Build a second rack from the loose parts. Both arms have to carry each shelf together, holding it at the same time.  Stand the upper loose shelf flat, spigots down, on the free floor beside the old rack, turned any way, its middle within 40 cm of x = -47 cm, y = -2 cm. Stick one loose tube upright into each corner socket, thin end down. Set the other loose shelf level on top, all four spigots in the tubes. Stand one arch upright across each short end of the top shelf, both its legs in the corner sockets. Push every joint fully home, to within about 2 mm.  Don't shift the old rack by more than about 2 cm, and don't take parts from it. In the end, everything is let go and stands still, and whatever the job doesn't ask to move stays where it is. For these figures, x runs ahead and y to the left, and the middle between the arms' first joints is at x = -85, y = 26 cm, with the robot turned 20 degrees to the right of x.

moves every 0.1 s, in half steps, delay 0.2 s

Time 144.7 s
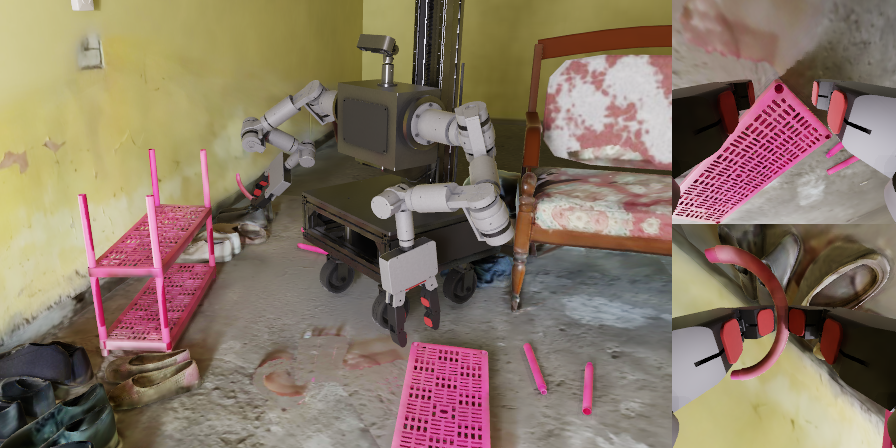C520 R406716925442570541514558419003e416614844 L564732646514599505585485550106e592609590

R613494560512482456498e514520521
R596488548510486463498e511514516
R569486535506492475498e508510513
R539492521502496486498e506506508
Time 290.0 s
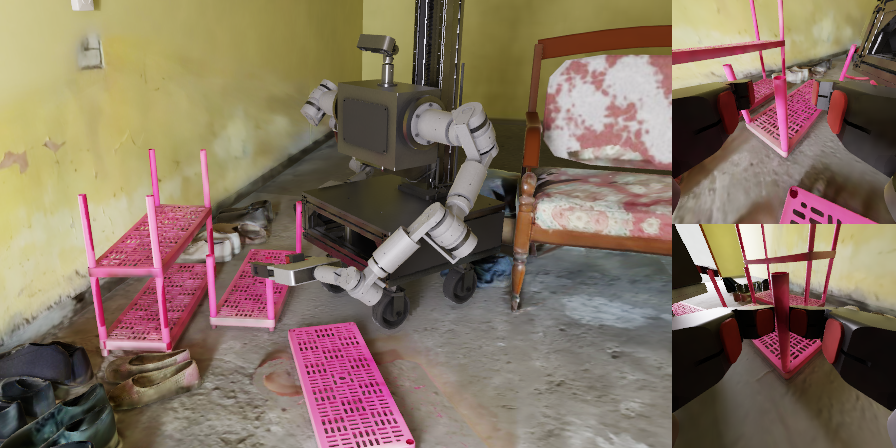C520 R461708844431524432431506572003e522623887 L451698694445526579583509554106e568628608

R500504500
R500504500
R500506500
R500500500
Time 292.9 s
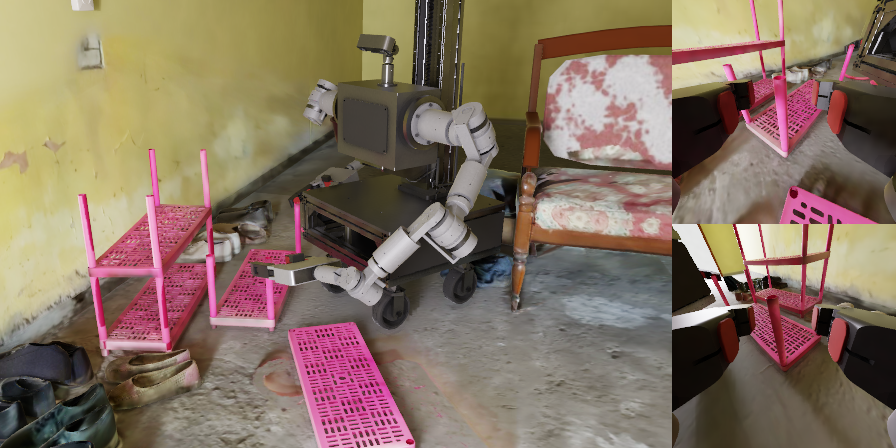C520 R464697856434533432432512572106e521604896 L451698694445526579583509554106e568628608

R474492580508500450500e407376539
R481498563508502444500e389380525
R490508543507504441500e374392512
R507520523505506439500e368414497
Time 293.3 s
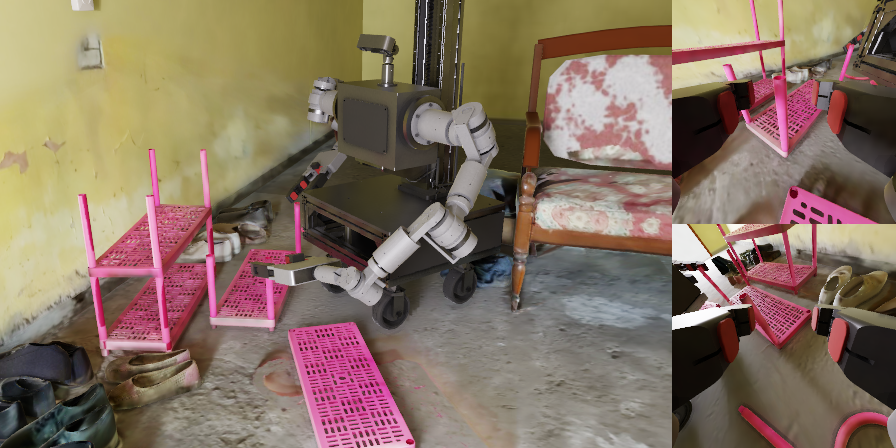C520 R459696873449556434439531573106e505581904 L451698694445526579583509554106e568628608

R525530506504508436500e368434486
R544536493505510439500e373456477
R557536487506510443500e387474474
R560532484505510451500e407490474
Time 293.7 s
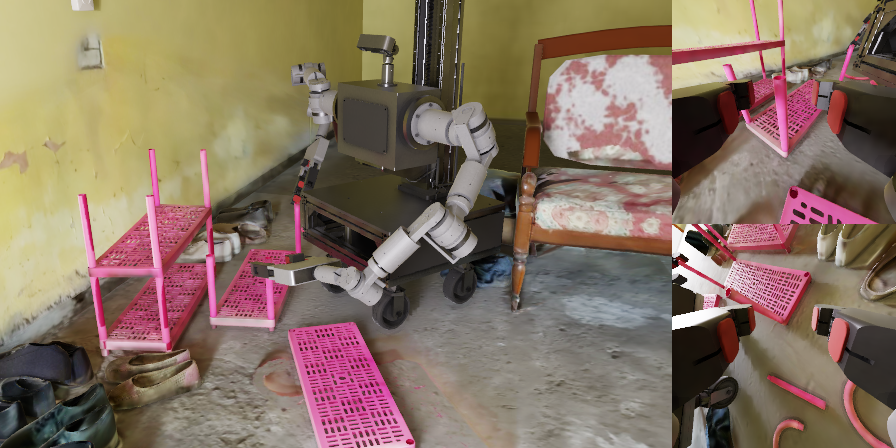C520 R462700877476575439462551577106e479564903 L451698694445526579583509554106e568628608

R553524486505508464500e433500478
R534514492502504480500e460502487
R515506499501502492500e485502495
hold
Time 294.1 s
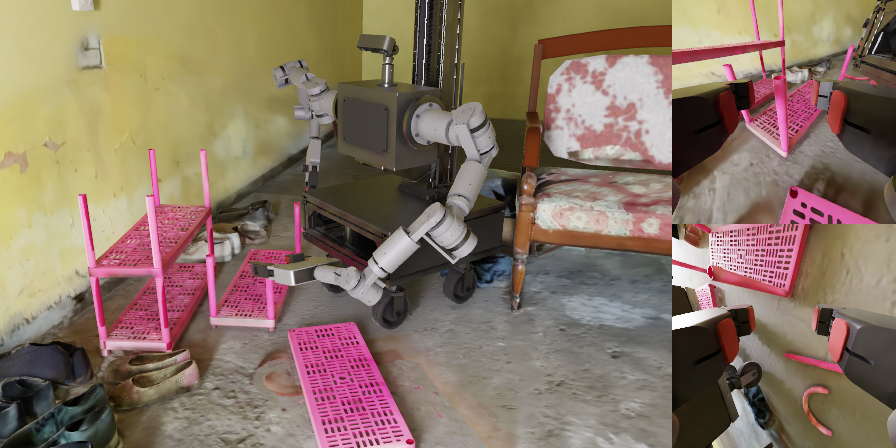C520 R473706874497582442484556581106e462561899 L451698694445526579583509554106e568628608

hold
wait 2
R497500501e492500498
R492498504501504496500e484500493
R485498506502508492500e471500486
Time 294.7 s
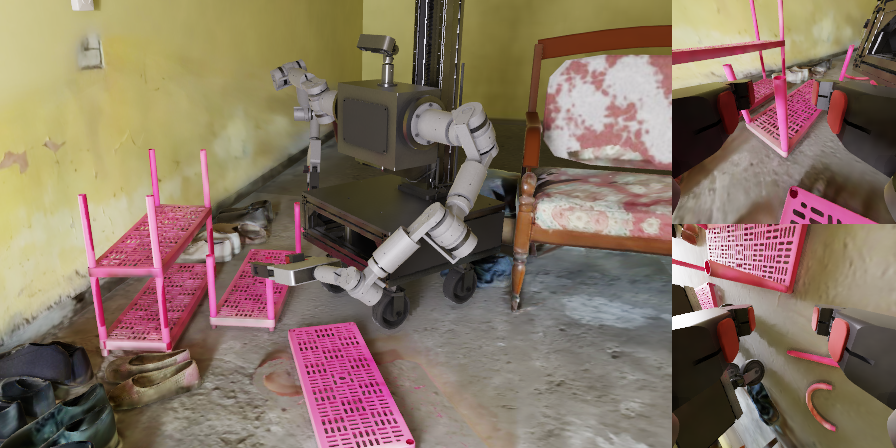C520 R474706874498582442486557581106e460562898 L451698694445526579583509554106e568628608

R480500508504512489500e459504483
R476504509504516487500e449510477
R475508506506520483500e442518473
R475514505506524481500e437526469
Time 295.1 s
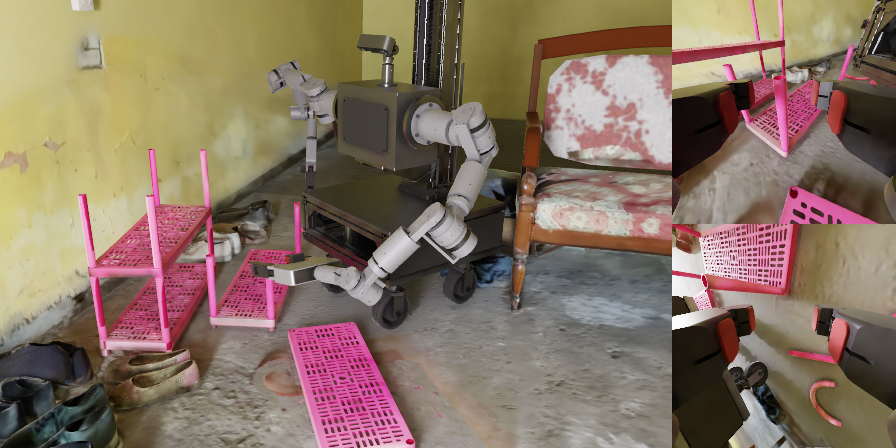C520 R470706875499583444496556583106e453563895 L451698694445526579583509554106e568628608

R482524505507528479500e441538468
R483534501506532477500e443552467
R501544503507536473500e443570467
R517554506507536471500e451580469
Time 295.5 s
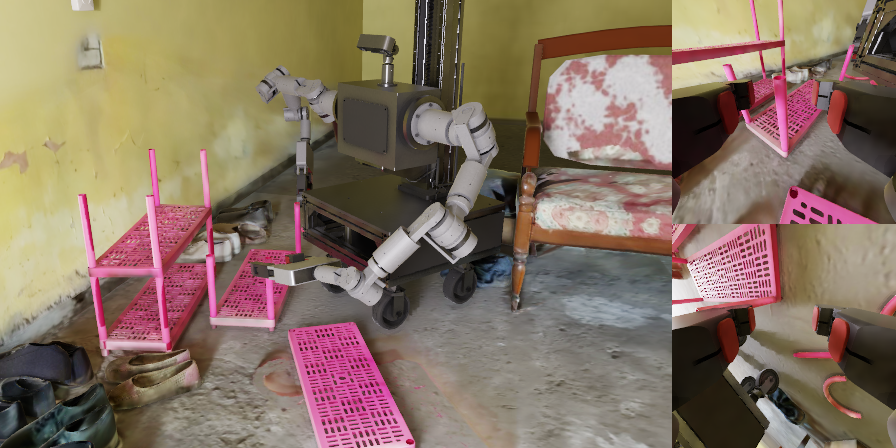C520 R465710876501585448519551584106e441570889 L451698694445526579583509554106e568628608

R523560506509538473500e466590474
R540566507509542473500e480596479
R556568514511544474500e499602485
R575566522512544475500e513600492
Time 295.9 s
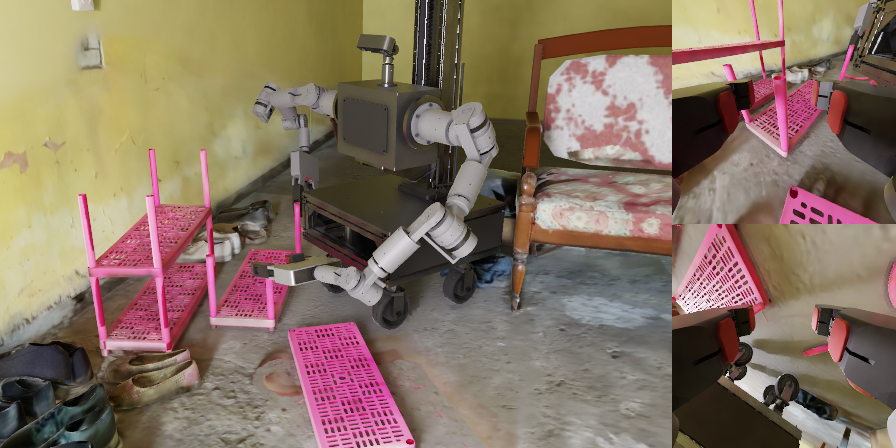C520 R468721877504588453550539577106e432586883 L451698694445526579583509554106e568628608

R582562531514546475500e528596499
R593554539514546477500e539590502
R597546544515542480500e550580508
R600534547516538482500e552568509
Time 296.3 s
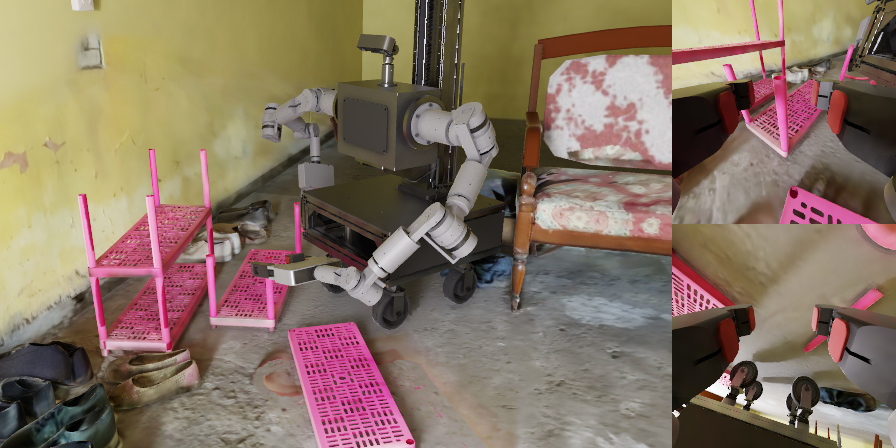C520 R483735882505591459579521558106e435606882 L451698694445526579583509554106e568628608

R593524549516536484500e552556509
R586516547515530486500e549544510
R573510541514524490500e541532509
R553506530511518493500e533522509
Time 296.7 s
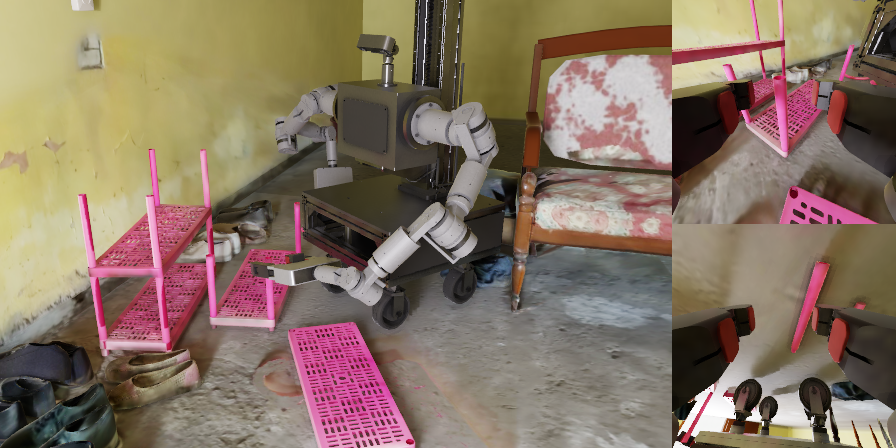C520 R503741892507595468594505535106e445619884 L451698694445526579583509554106e568628608

R532502517506510496500e522512505
R513500506e510504503
hold
hold
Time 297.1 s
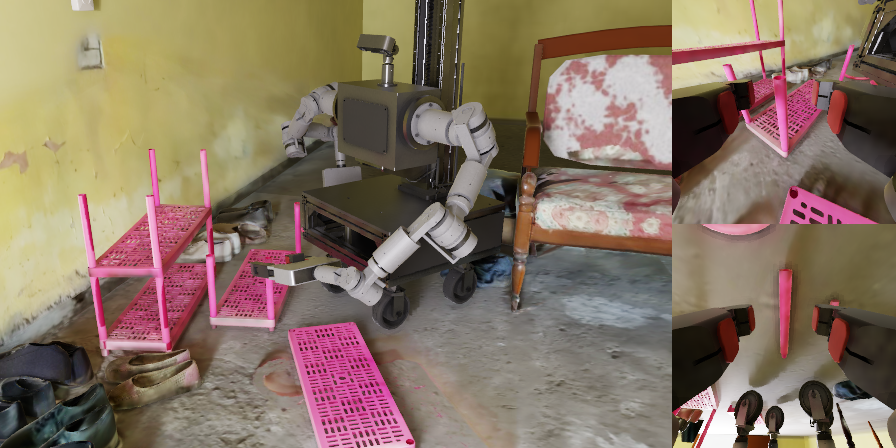C520 R512742897508596473597498525106e451624885 L451698694445526579583509554106e568628608

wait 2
R501522503e511510499
R505562504e525528494
R506572502e530532493
R505538497e518516497
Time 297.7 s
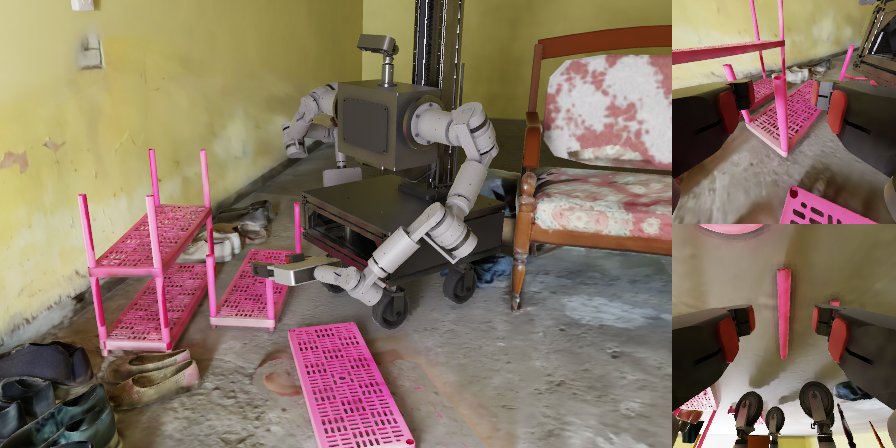C520 R513745897508596473597498525106e452625884 L451698694445526579583509554106e568628608

R503508499
hold
hold
hold
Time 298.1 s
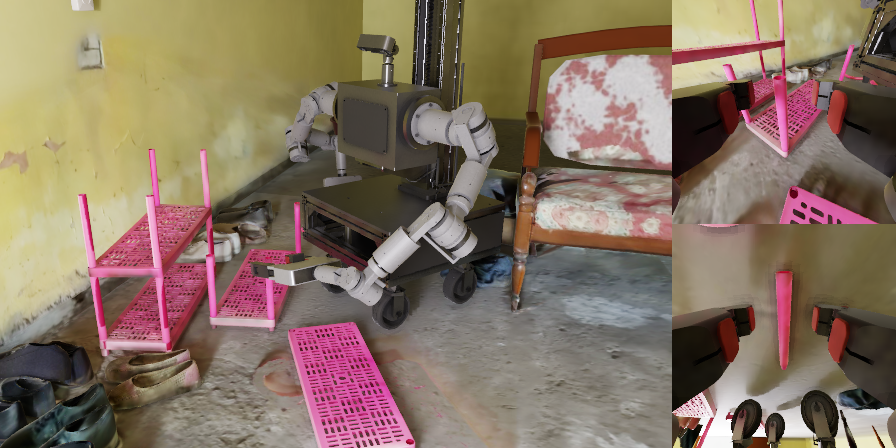C520 R513753897508596473597499525106e455628884 L451698694445526579583509554106e568628608

R500502500
R500504500
R500506500
R500504500
R501502498
R501504498
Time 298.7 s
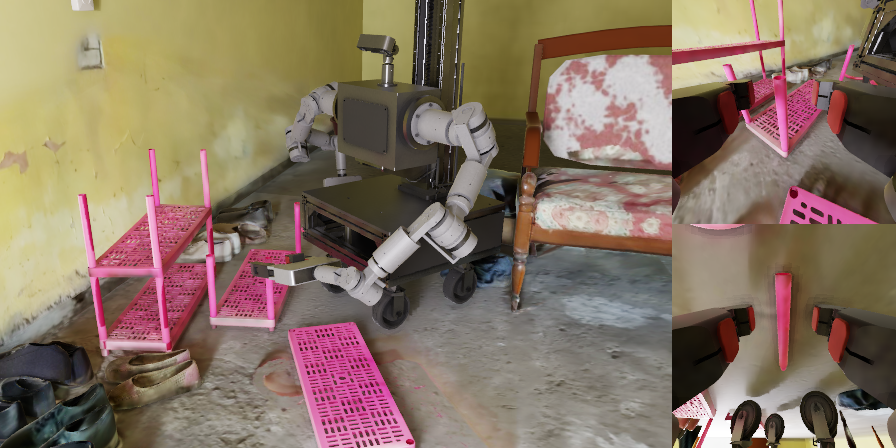C520 R513753897508596473597499525106e455628884 L451698694445526579583509554106e568628608

R500504500
R500504500
hold
R500504500
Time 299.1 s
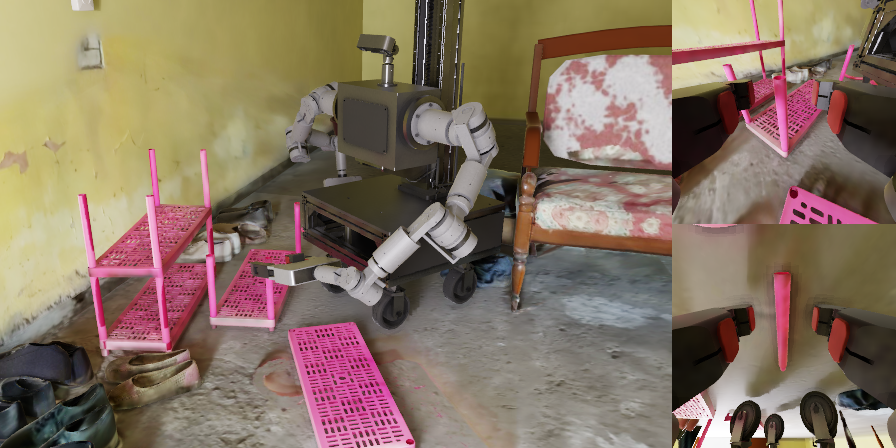C520 R513754897508596473597498525106e456629883 L451698694445526579583509554106e568628608

hold
R500504500
R500504500
R500504500
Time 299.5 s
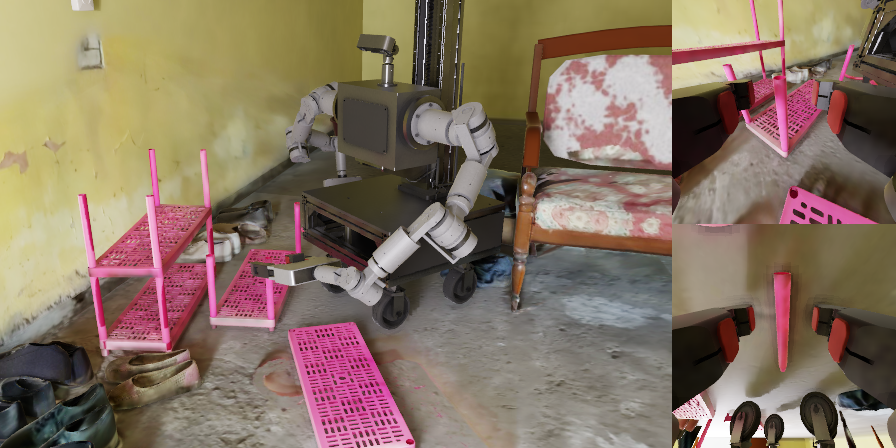C520 R513754897508596473597498525106e456629883 L451698694445526579583509554106e568628608

R500504500
R500504500
R500504500
R500500500
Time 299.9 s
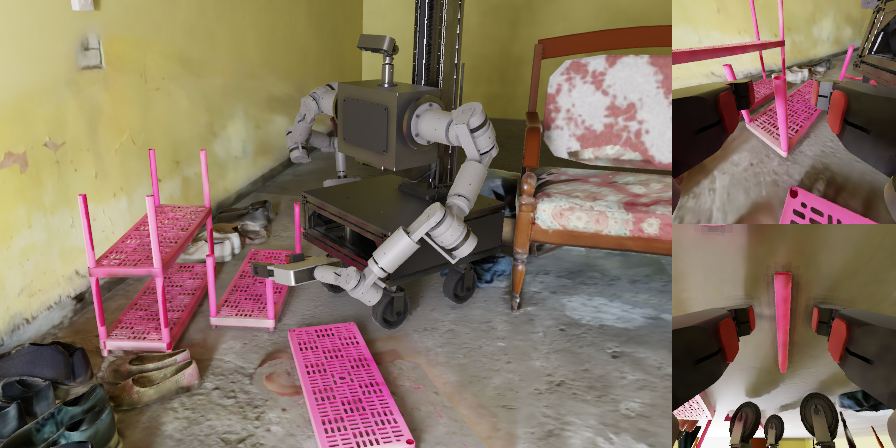C520 R513755897508596473597498525106e456629883 L451698694445526579583509554106e568628608

R500500500
R498500499
R498498499
R500496500
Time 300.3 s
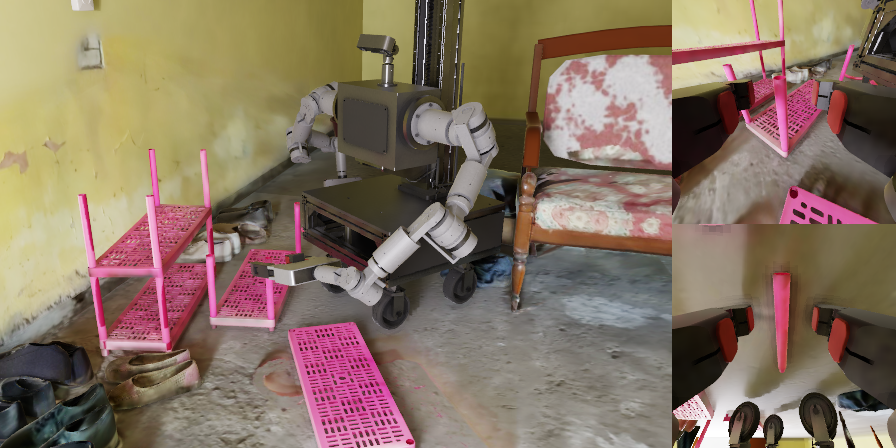C520 R514755897509596473597498525106e456629883 L451698694445526579583509554106e568628608

hold
R500498500499500502479
R500500500499500502479
R500502500500500500488
R500504500500500500474
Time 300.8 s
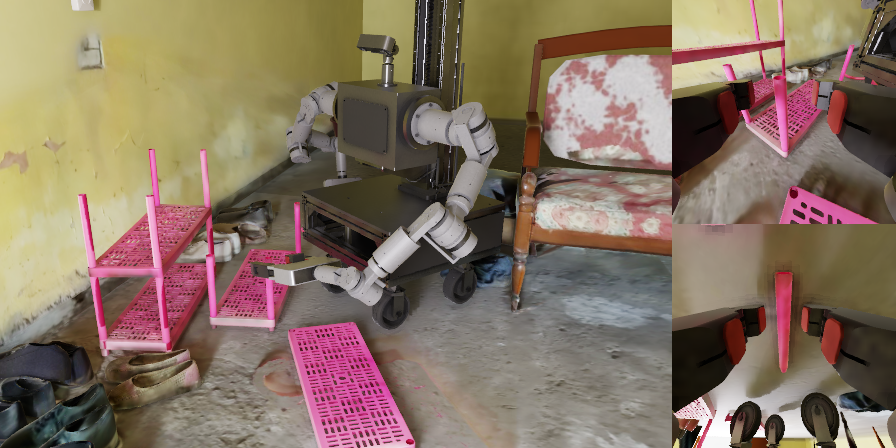C520 R513755897508596473597499525079e456629883 L451698694445526579583509554106e568628608

R501504503500500500492
R500506500500500500476
R500506500500500500481
R500504500
